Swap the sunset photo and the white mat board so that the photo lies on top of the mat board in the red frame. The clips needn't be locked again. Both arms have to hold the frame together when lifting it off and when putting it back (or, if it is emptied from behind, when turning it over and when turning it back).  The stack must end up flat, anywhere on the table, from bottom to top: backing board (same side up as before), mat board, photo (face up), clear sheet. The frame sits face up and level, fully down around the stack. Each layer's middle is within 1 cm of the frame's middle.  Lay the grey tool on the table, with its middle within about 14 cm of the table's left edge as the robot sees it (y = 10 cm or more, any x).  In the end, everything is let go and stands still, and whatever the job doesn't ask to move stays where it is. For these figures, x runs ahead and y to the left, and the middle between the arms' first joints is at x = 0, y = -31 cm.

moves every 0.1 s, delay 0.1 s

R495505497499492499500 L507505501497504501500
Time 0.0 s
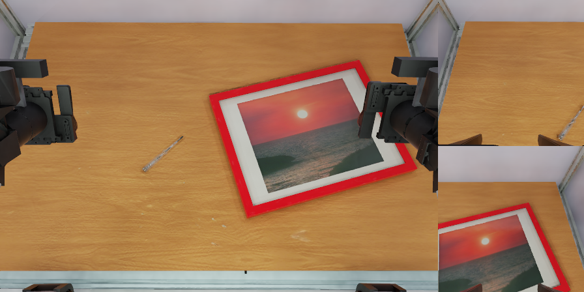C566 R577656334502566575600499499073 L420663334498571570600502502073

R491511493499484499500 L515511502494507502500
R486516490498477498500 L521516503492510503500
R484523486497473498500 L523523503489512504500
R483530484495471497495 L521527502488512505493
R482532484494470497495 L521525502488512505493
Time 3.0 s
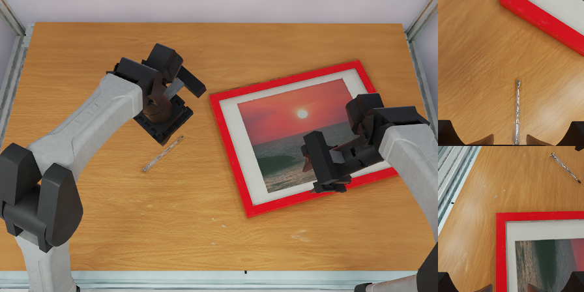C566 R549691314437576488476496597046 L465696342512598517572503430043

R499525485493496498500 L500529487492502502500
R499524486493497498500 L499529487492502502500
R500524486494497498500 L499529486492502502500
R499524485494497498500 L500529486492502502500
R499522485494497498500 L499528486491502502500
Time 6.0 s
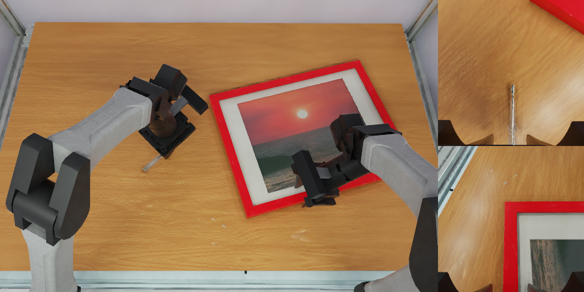C566 R548707310438576481472501596046 L465710339511599512570500429043

R499508501 L499515498
R500507500 L499515498
R500506500 L499512498
R500505500 L499509498
R500505500 L499507498
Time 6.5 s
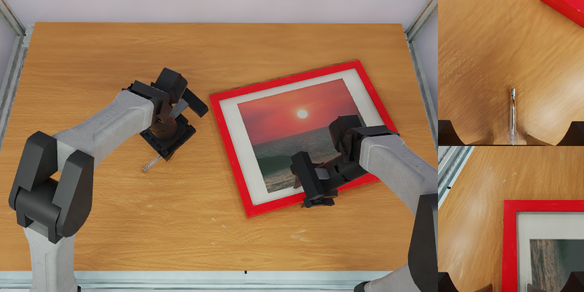C566 R548709310438576481472501596046 L465713339511599511570500429043

R500505500 L499507498
R500505500 L499507498
R500505500 L499507498
R500505499 L499506498
R500505499 L499506498
R500505499 L499506498
R500505499 L499506498
R500505499 L499506498
R500505499 L499506498
R500505499 L499506498
R500503499499500500479 L499502498498500501479
R500501499499500500479 L499498498498500501479
R501501497498500499482 L500498498498500500478
R502501498498500499494 L501498498
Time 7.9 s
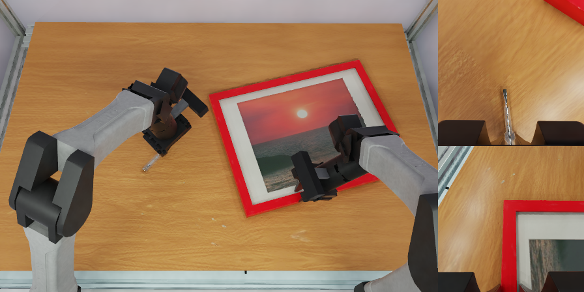C566 R547709310438576482472500596023 L465713340511599511570501428015

R502501498499500499495 L499498499499499500494
R502501499499500499495 L500498499
R502501499499500499505
R502501499
R501501499499500499490 L500498501500499500489
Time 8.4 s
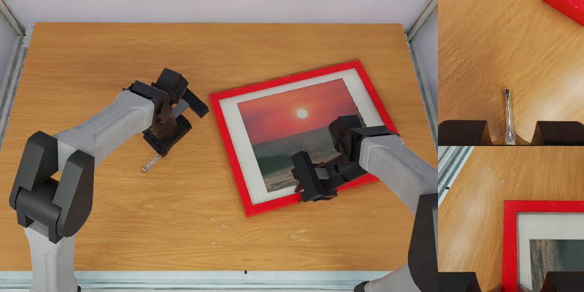C566 R547709310438576482472500596022 L465713339511599511570500428012

R501501499 L500498502500499500489
R501501499499500499481 L501498502500499500490
R501501500499500499481 L501498503501499499490
R501501500499500499482 L501498503501499499490
L500498501
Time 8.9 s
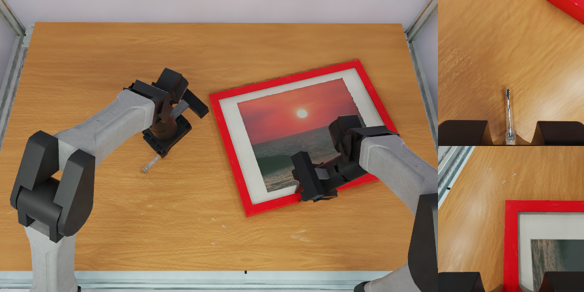C566 R547709310438576481472501596018 L465713339510599510570500428011

L501498501
L501499502
L500499502
L500499502
L500499502
L501499501
L501499501
L501499502
L500499502
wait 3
R501494501 L500485500
R501488500 L500470500
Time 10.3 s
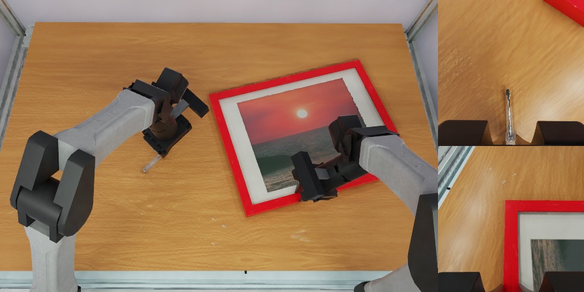C566 R547709310438576481472501596018 L465713339511599509570499429011

R500487501 L500469502
R497483501501501500490 L491467505503498499490
R493479501502502501490 L480463503503496499490
R493478501502503501490 L480465503503496499490
R490477500502504502490 L471469507505493498490
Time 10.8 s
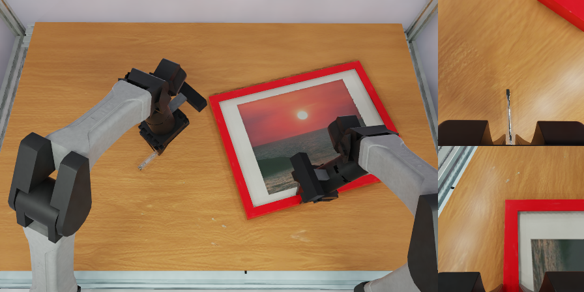C566 R548709308440577479471504596018 L463706338509599505571497430011

R488477499503505502490 L464476508506491498490
R486477497503506503490 L455481504504490499490
R488479498504506503490 L463487499503492500490
R486481496503506504490 L463492496502493500490
R483482495503507504490 L461494495501493500490
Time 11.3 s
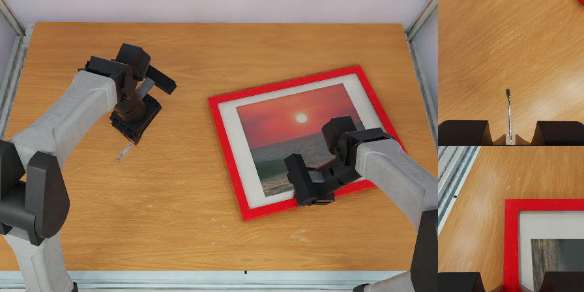C566 R545706306441578480474505596018 L450700342509599510580499440011

R481482493503508504490 L455494495501491501490
R484481495503507504490 L463492497502493501490
R482482494502508505490 L464492496502493501490
R478483493502509505490 L462492496502493501490
R474483491502510505490 L454493496502491501490
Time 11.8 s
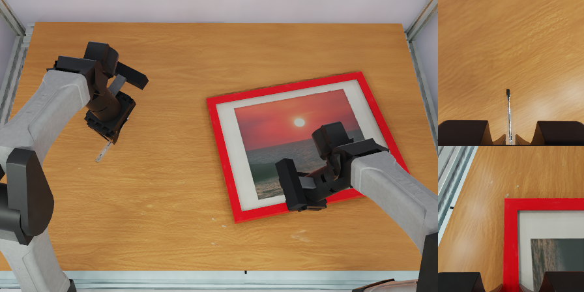C566 R540706303441579485480504598018 L436700342508599511587498450011

R479482492501509505490 L462493496502493501490
R478482492501510505490 L464493495502493501490
R475483493501511505490 L463493495502493500490
R472483492501512505490 L456493496502491500490
R478482494501510505490 L464493496502493501490
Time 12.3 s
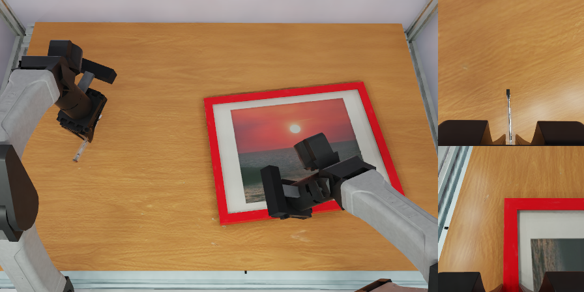C566 R532706300441580491488503599018 L420700343507599512593498463011

R478482496501510506490 L465493497502494501490
R475482497501511506490 L464493499502493501490
R471482497501512505490 L458493500502492501490
R477481498500511505490 L464493501501493501490
R477482500501511505490 L464497499500493501490
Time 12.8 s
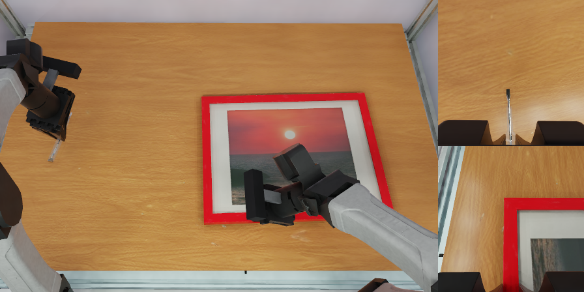C566 R524706297440580497498502600018 L405698343505599515597499475011

R475482502501512506490 L463502499499493500490
R471482503501513505490 L457503498498491500490
R477483504501511505490 L465502498498493500490
R476484507501511505490 L466502498499493500490
R473484512501512505490 L464503499499493500490
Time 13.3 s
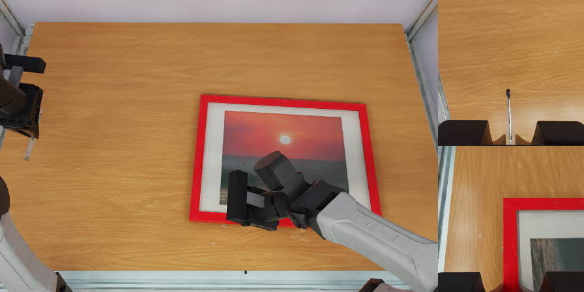C566 R516706296440580503508502600018 L390698344503599515599499488011

R469483514501514505490 L457504500499491500490
R474480513501512505490 L465504497499492500490
R468477520501515506490 L473512497499494500490
R461477527502517507490 L479519497498496500490
R457476536502520507490 L485526499
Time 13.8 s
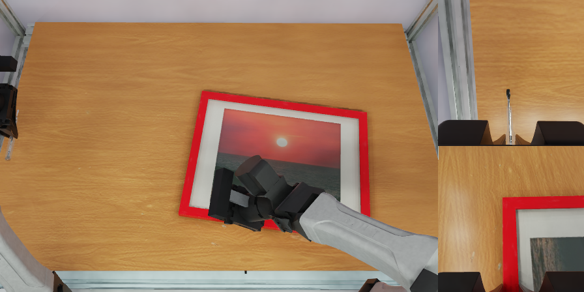C566 R508708298443581509518502598018 L378700345501599516600499498011

R458475539503521507490 L489530498
R462473545503522507490 L494531495
R466473548503522507490 L499534490497500499490
R474472553504522508490 L501530487495500499490
R480472555504522507490 L501522486495500498490
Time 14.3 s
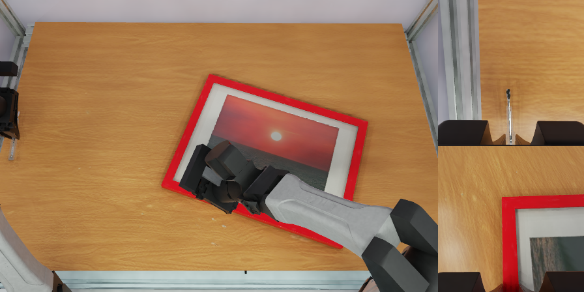C566 R497709310447582521538501593018 L374709348499598519600500500011

R489473557504522507490 L500513488496500499490
R496473560504522507490 L499509489497500499490
R503478552504520506490 L499509489497500499514
R505483545505517506490 L500509489496500499500
R504487536505514506490 L499506491497501500517
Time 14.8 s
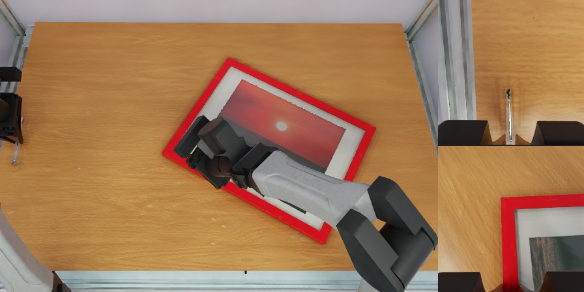C566 R495709324451581531555501584018 L375712346500599517600500500019

R503492532504512505490 L499504495
R504496526503510504490 L500489496
R504499522502508503490 L499476498
R505501518501507502490 L497470501
R505501515501506501490 L494464510504499503500
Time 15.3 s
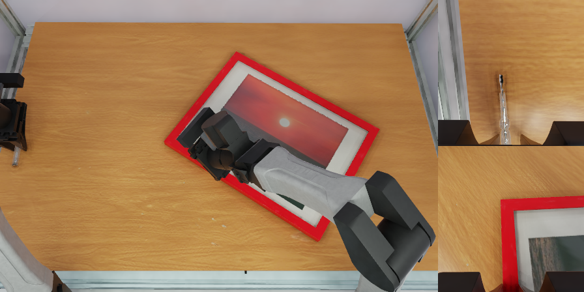C566 R494709330450578537560500580018 L376712342503599510600497499027

R506501514500506501490 L493463512506499503500
R506501513500506501490 L494465510505499503500
R506501513500506501490 L495468508505499503500
R506501513500506501490 L495470508505499503500
R506501513500506501490 L495472508505499503500
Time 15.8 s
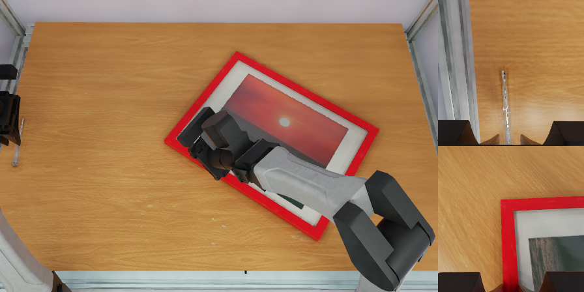C566 R494709330450578537560500580018 L375705343503599510600497499027

R506501511500505500490 L495472508505500503500
R506501508500505500490 L495472508505500503500
R506501507500504500490 L496473508505499503500
R506501506500504499490 L496476507505499503500
R505501504500503499490 L496479506505499503500
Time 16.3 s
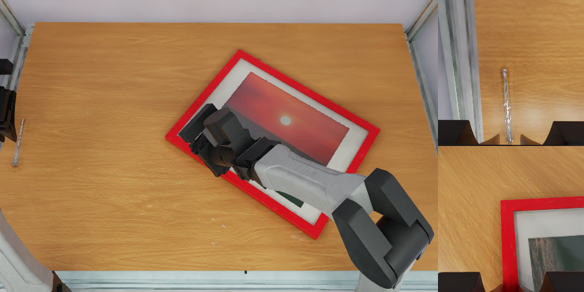C566 R494709333449577539562501578018 L375701343503599511600497499027

R504501503 L496481506505499503500
R504501502 L496481506505499503500
R504501502 L497481506504499503500
R503501501 L497481506504499503500
R503501501 L497483505504499503500
R503501500 L498487503503500502500
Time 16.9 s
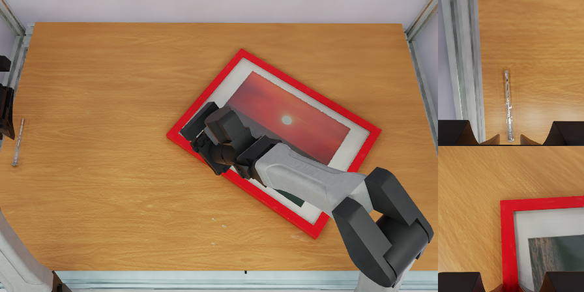C566 R495709333450577539563501577018 L375699344503599512600498499027

R503501500 L499490502
R502501500 L500493502
R502501500 L500496501
R502501500
R502501500
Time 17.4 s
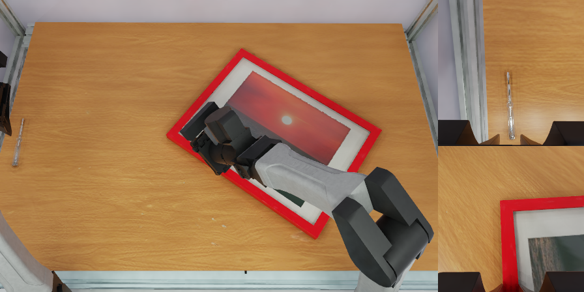C566 R495709333450577540563501577018 L374696345501599515600499499027

R502501500
R502501500
R502501500
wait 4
R501500500500500499507
hold
R500500500500500499514
R499499499500499500511
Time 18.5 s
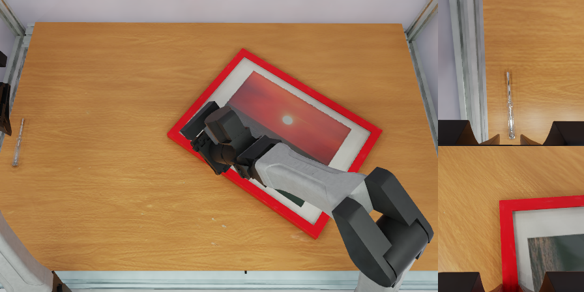C566 R495709334452577541565501576020 L374696345501599515600499499027

R497498499500497501520
R495498498500496501514
R495483498500496501510
R495469498500496501500
R496448496501496504500
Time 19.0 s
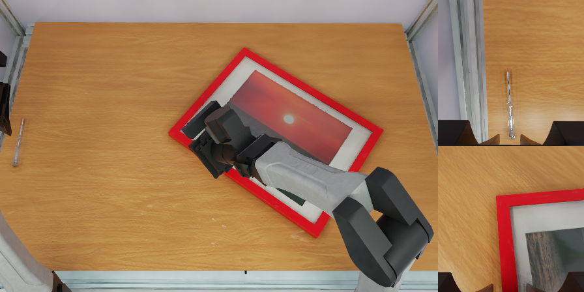C566 R498709334456580540567499574043 L374696345501599514600499499027

R491428496504494508500
R483429499507493512500
R486435496513492519500
R498452485513491520500
R514468470510490518500
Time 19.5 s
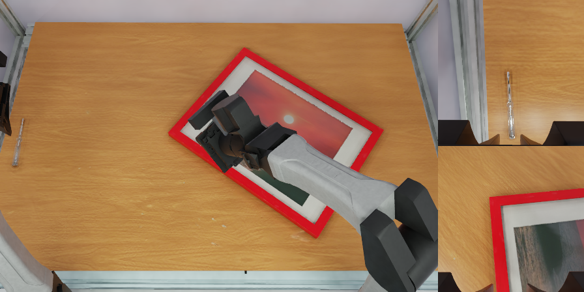C566 R504698333458580544569497572043 L374696345501599514600499499027

R509478470506489515500
R507480469506488515500
R507479469508487517500
R513479464509487518500
R505479470508487516500
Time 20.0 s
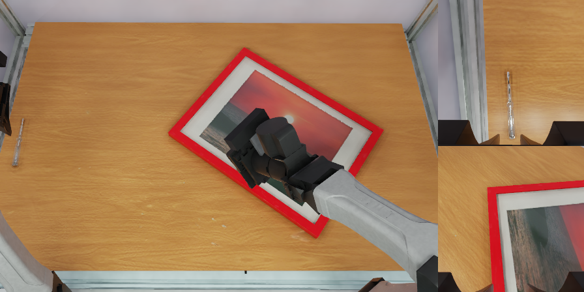C566 R517696325450570550569497572043 L374696345501599514600499499027

R504480470508486516500
R507482468509486516500
R511483465509486516500
R504482470509486515500
R494490478508486513500
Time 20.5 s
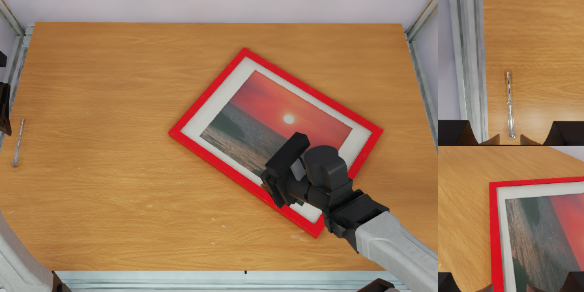C566 R529696316442560555568499573043 L374696345501599514600499499027

R488497482506486511500
R487502483504487509500
R486501484504487508500
R485498486504488508500
R485497487504488507500
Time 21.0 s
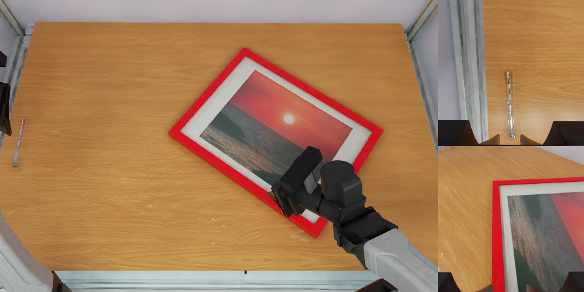C566 R532700313437554556566500575043 L374696345501599514600499499027

R486497487503489507500
R486497488503489507500
R486497488503489507500
R486497488503489507500
R485494489503489506500
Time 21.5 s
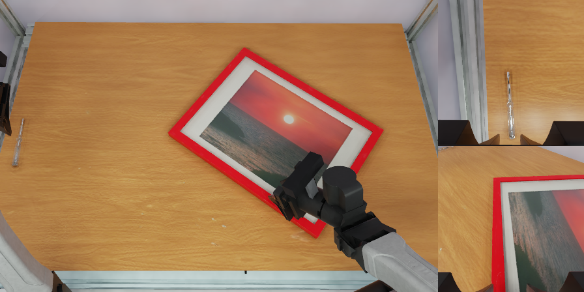C566 R533703313436553556566500575043 L374696345501599514600499499027

R484491489503489506500
R483488491503490506500
R483488491503490506500
R483488491503490506500
R483488491503490506500
R485489492503491506500
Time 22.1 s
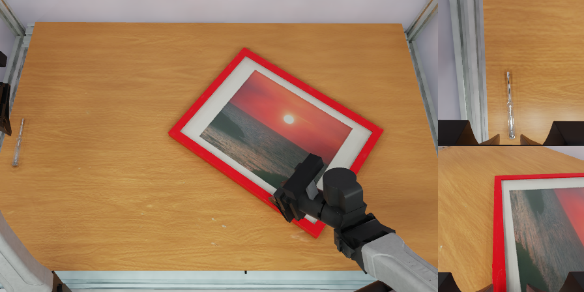C566 R533704312435553555565500576043 L374696345501599514600499499027

R487490492503492505500
R490493493502494504500
R494496495501496502500
R498499498
hold
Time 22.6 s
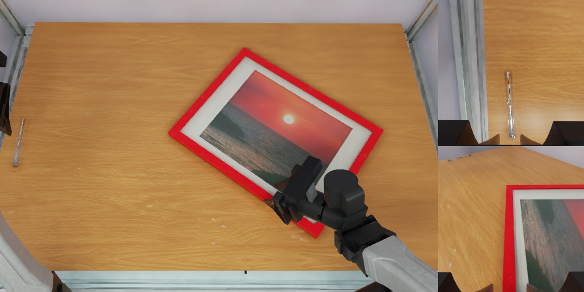C566 R530702310429548551559501581043 L374696345501599514600499499027

hold
hold
hold
R501507500
R501513500
R502517499
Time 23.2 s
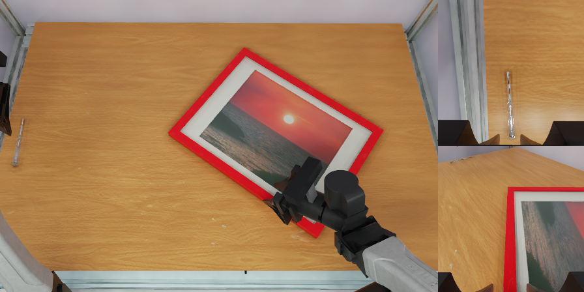C566 R529701310428546552558500581043 L374696345501599514600499499027

R502517498497501498500
R502514499497501498500
R501512500
R502513500
R502515499
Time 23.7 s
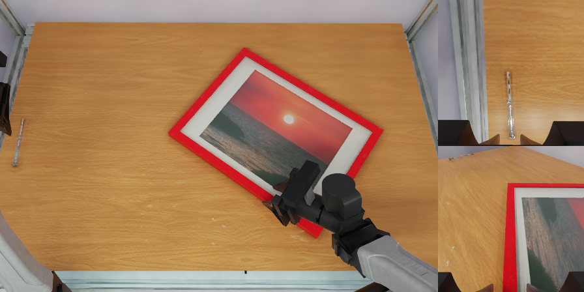C566 R529706310428547552558500581043 L374696345501599514600499499027

R502514500
R502513500
R502509500
R502507500
R502505500
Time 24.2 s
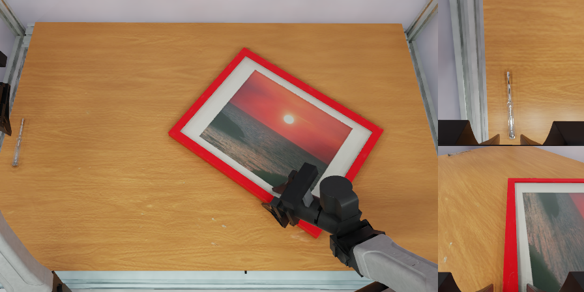C566 R529709310428547551558501581043 L374696345501599514600499499027

R502505500
R502505500
R502505500
R502505500
R502505500
R502505500
R502504499
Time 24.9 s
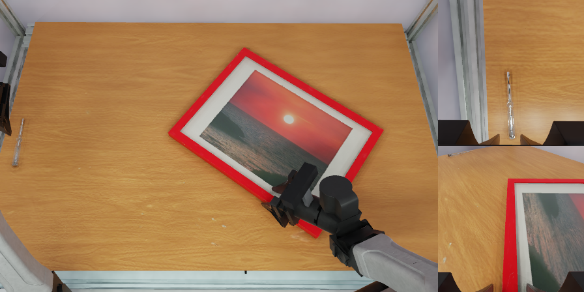C566 R529709310428547551558501581043 L374696345501599514600499499027

R502504499
R502504499
R502504499
R502504499
R502504499
R501503499
R501504499
R502502499498501500482
R502501499498501500482
R500501497498500500485
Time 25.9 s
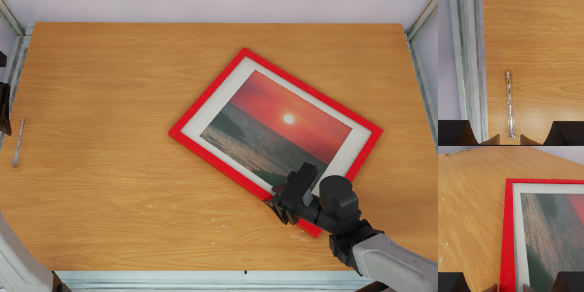C566 R529709311429547552559499581027 L374696345501599514600499499027

R501501498498500500495
R501501498498501500495
R501500498
R501501498498501500506
R501500499498501500490
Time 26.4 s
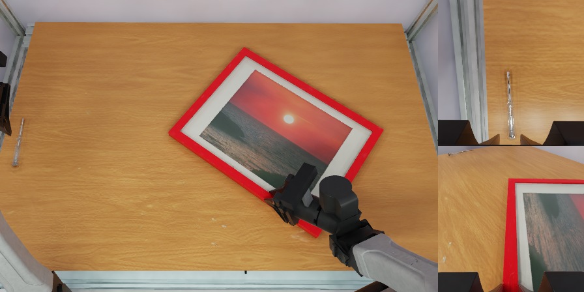C566 R529709310428547551558500582019 L374696345501599514600499499027

R501500499498501500480
R501499500499501501481
R500499501499501501482
R500500500499501501482
R500500500499501500482
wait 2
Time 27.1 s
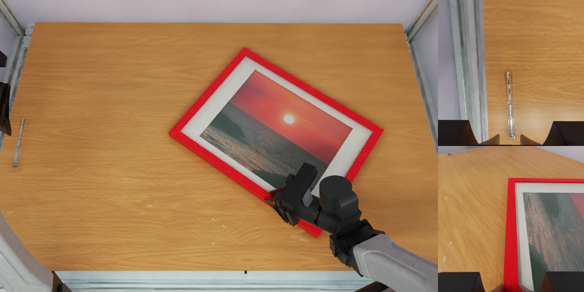C566 R529709310428547551558500581018 L374696345501599514600499499027

hold
hold
R500493500 L513498500501498492508
R500485500 L525497500502496484508
R495480500501501501490 L535495502503495478509
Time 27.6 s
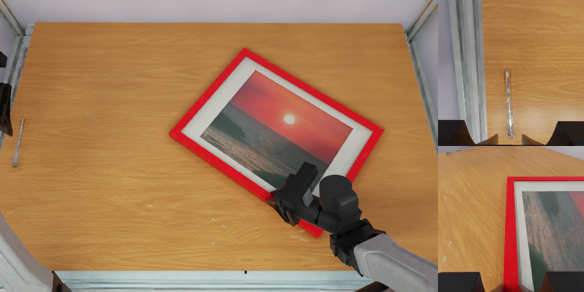C566 R530709309429550551559502581018 L376696344504599513600496500033

R489477501503502502490 L540493505505494474505
R481474503505504504490 L542493506505494472509
R477472504506506505490 L543493506505493471505
R469472504507508505490 L543493505505493471508
R462472505508511506490 L543493503504493470505
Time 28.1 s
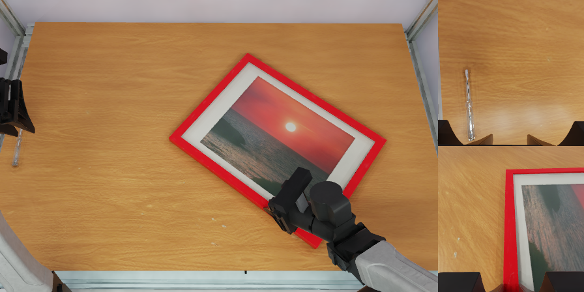C566 R528709304434556551563503578018 L389693345530594518595468506045

R455472507509514506490 L545494499503493469509
R451472510509517506490 L545492499503493469505
R449472514508519507490 L545489498503493469508
R448472515508520507490 L543485501505493470505
R448472518509521508490 L544481501505493470509
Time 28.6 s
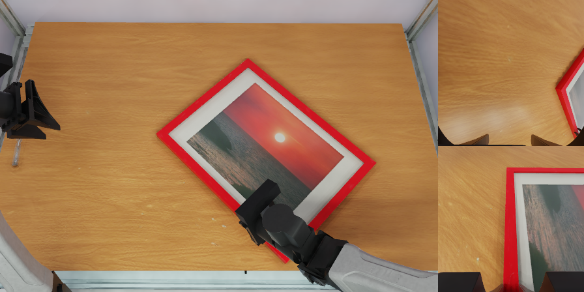C566 R512709300444557560573499569017 L405694344559578522577438513057

R448472519509521508490 L544478501505493470506
R448472521509522508490 L545477501505493470508
R448472521509522508490 L545477500505493470505
R448472521509522508490 L547476499504494469509
R448472521509521508490 L548475498503494469506
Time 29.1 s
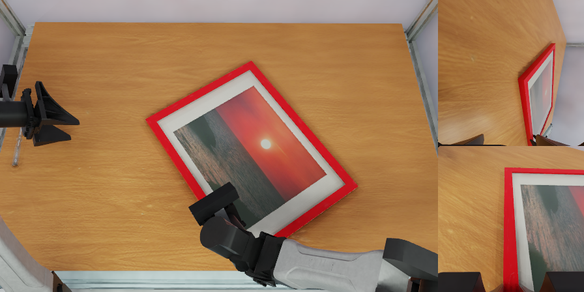C566 R494709302460557572585496552017 L418692345578554532552416516070

R447472522509521509490 L535476497501496476500
R446472521509520509490 L523477494498498483500
R445472522509520510490 L512481495499499490500
R445472522509519510490 L508486496501500494500
R445472523509519510490 L506490495501500496500
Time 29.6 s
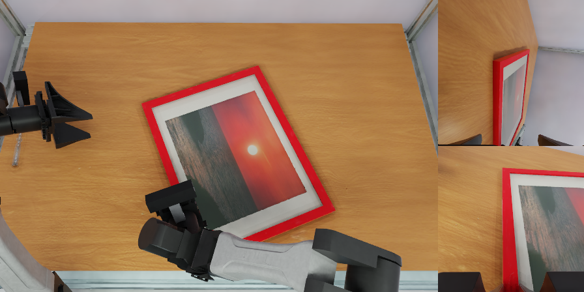C566 R477708306479556580595492531017 L427688346585537537532407518074

R447472522509518511490 L506491495502500497500
R457473519509514512490 L505493496
R462472518509512512490 L503495498
R465472517508510512490 L502499499
R464471517508509512490
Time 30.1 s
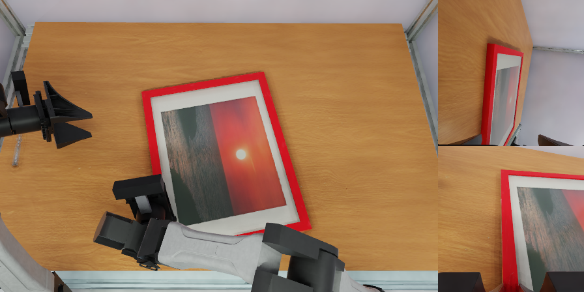C566 R465708311495554584599490513018 L429686345586533538529406516074

R467471516508508512490 L501502499
R473471514508506512490
R476471513507505512490
R477470513507505512490
R476469513507505513490
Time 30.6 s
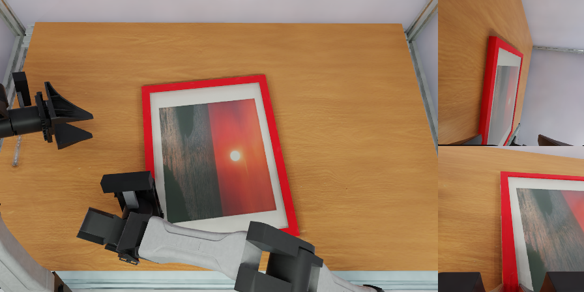C566 R460708313500553585599491506018 L429686345587533537529406516074

R476470514507505513490
R477470514506505513490
R477470514506504513490
R479471512506503512490
R481473511506502511490
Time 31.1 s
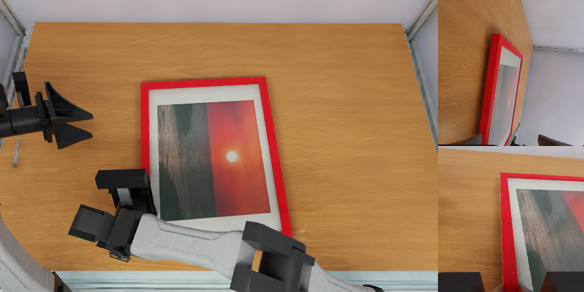C566 R457706314501552585600495502018 L429686345587533538529406516074

R482474510506502511490
R483475510506502510490
R483475510506502510490
R483475510506502510490
R486477508505501509490
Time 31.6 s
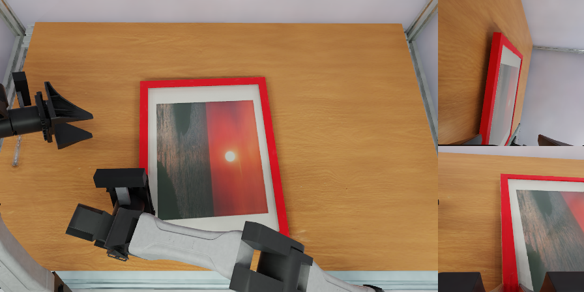C566 R456704315501551586600497501018 L429686345587533538529406516074

R490484505503501506490
R496490503501500503490
R498494501
R501498500
R501498500
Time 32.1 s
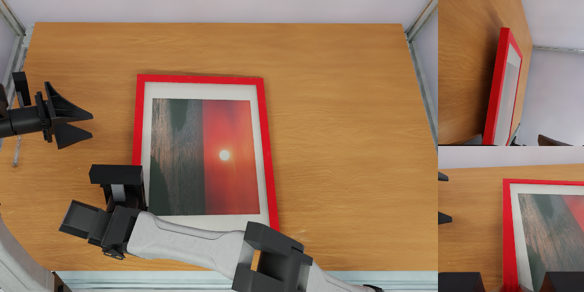C566 R452700317498548588600504500018 L429686345587533538529406516074

R501498500
hold
R501498500
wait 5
L513507502500504500500
L526514503500508499500
L533517503499510498500
L531522502497509497500
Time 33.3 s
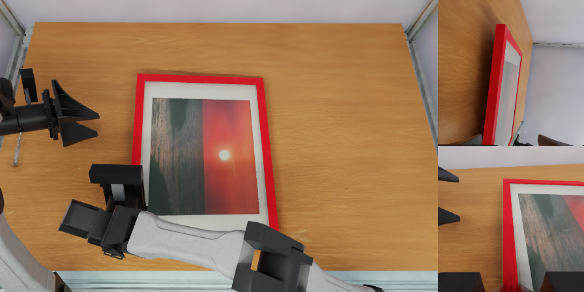C566 R452700317498548588600504500018 L434686346588533534531406511074

L523527503496507496500
L518527502495505496500
L515524502495504496500
L512518501496503496500
L507519500495502496500
